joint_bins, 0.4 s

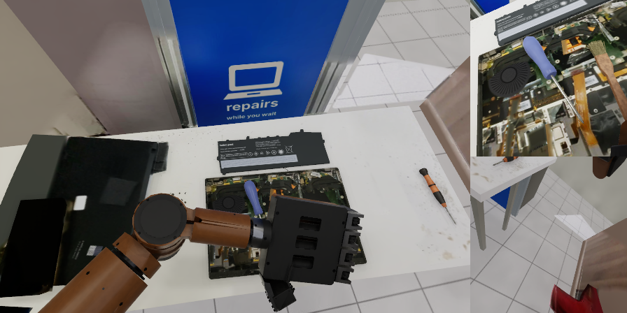R joints 85 -97 56 71 -104 -125 -45, 342 -554 165, 77 0 -63, 0 100 0, 150, tips -94 -46 167, -184 -207 115, -161 -231 111, -38 -91 42, -19 -109 35. L joints -105 -83 -73 72 -97 -58 -57, 352 46 25, 26 6 -96, 44 -89 6, 23, tips -94 79 144, -92 107 141, -61 116 141, -37 91 42, -18 109 35. Camera 271 188 587, 47 0 -89, -1 -100 0

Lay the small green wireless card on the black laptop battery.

128 128 128 128 128 128 128 255 128 128 128 128 128 128 128 128 128 128 128 128 128 128 128 132 135 133 158 137 135 100 37 128 128 128 128 128 128 128 128 128 128 128 128 128 128 128
